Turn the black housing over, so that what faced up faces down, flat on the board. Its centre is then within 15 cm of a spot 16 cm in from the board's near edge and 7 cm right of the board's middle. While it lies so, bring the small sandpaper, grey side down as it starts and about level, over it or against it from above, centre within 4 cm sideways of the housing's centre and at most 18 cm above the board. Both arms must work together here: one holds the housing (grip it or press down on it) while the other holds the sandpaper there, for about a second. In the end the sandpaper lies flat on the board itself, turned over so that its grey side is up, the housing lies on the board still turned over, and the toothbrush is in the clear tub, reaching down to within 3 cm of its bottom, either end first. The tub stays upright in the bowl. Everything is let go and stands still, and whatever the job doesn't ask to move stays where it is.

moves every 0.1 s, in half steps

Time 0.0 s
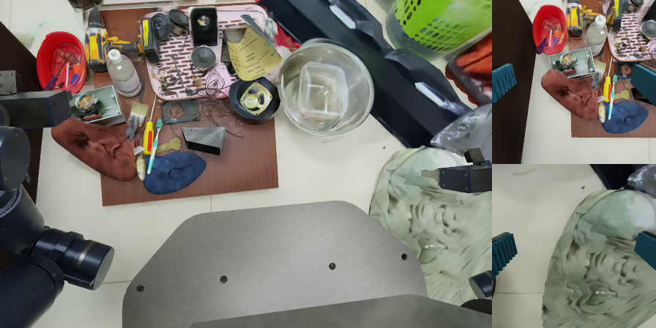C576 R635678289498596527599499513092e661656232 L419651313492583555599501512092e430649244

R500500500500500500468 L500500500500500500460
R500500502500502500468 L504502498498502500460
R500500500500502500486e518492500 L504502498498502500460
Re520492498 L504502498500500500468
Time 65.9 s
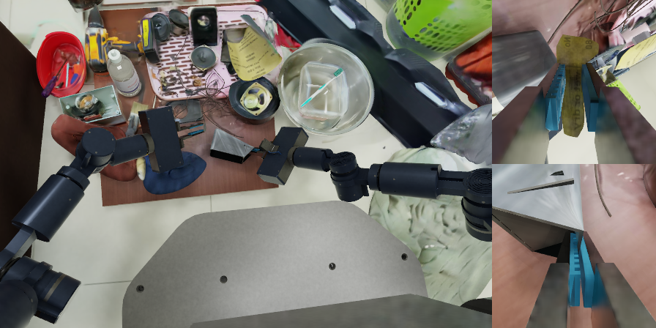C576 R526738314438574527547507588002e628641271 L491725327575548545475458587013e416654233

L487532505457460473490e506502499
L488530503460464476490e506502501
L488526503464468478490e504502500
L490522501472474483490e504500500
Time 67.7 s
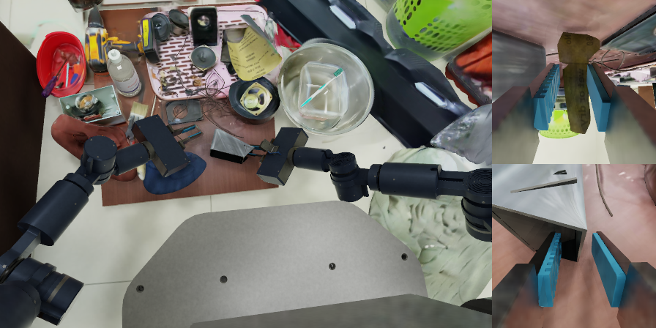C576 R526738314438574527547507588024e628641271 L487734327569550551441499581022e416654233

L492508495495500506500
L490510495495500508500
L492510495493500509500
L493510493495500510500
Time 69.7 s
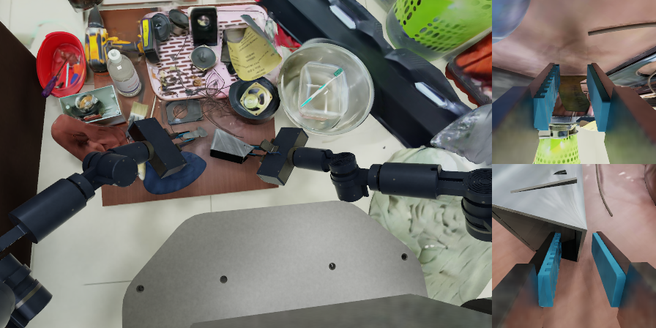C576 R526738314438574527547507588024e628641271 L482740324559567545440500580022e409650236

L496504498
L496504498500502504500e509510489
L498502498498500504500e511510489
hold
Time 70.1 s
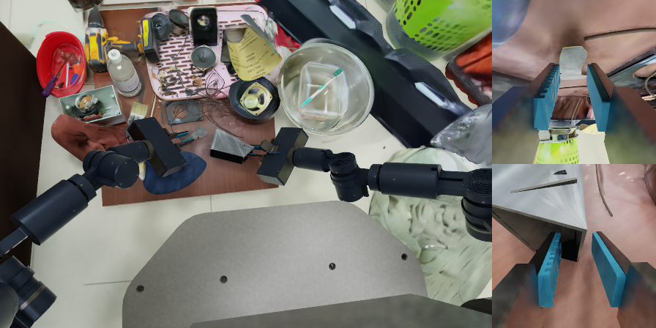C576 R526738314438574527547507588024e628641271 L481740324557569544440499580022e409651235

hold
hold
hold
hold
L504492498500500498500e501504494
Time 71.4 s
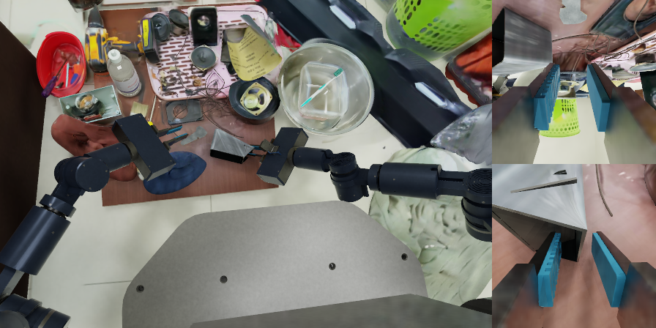C576 R526738314438574527547507588024e628641272 L478720321566556550440499580022e411659217

hold
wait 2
R502496500e506498503
R512488497e519490510
R523478492e534480520
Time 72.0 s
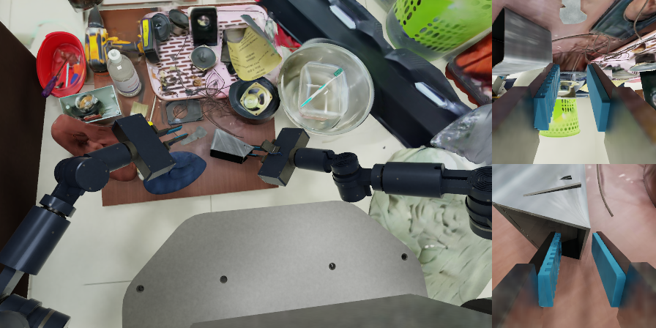C576 R527736313438574526547508588024e631639273 L478720321566556550440499580022e411659217

R533468492502498498500e545472527
R539460490e551466530
R540456488e554464526
R538456488e548466521
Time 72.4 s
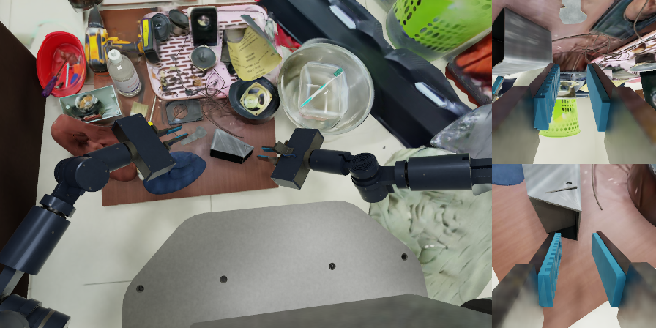C576 R535728310438574526546507589024e641633278 L478720321566556550440499580022e411659217

R529464489500502500500e538472516
R519478494e523482509
R508490499e510492503
hold
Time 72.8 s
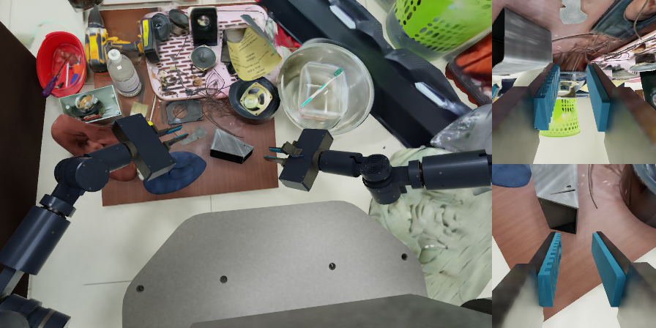C576 R538723308438574527546507588024e646629280 L478720321566556550440499580022e411659217

hold
hold
hold
hold
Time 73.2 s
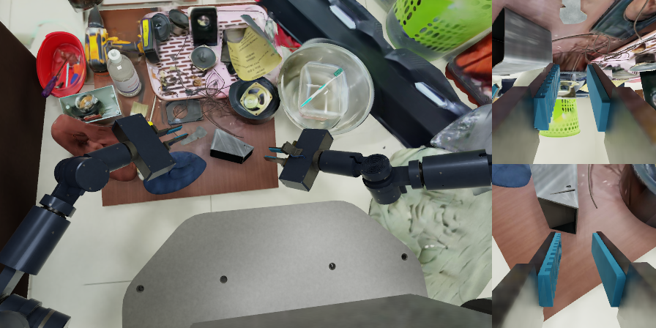C576 R538723308438574527546507588024e646629280 L478720321566556550440499580022e411659217

hold
hold
hold
hold
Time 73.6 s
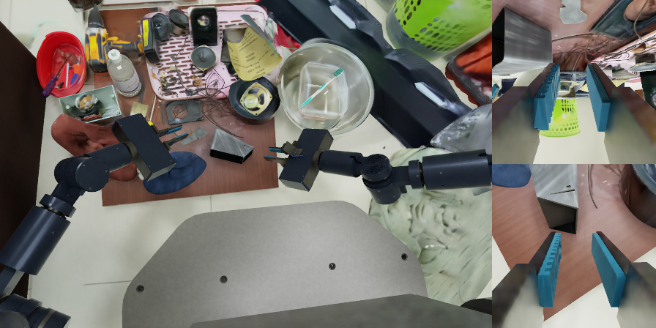C576 R538723308438574527547507588024e646629280 L478720321566556550440499580022e411659217

hold
hold
hold
hold
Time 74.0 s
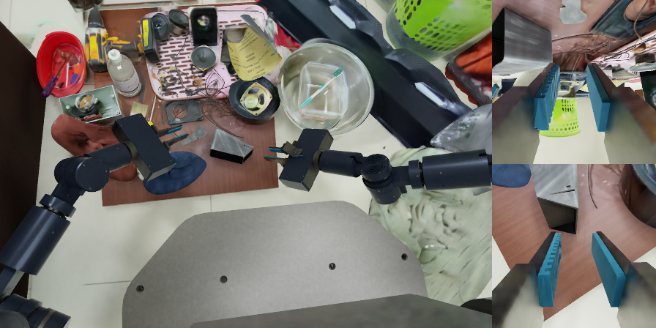C576 R538723308438574527547507588024e646629280 L478720321566556550440499580022e411659217

done
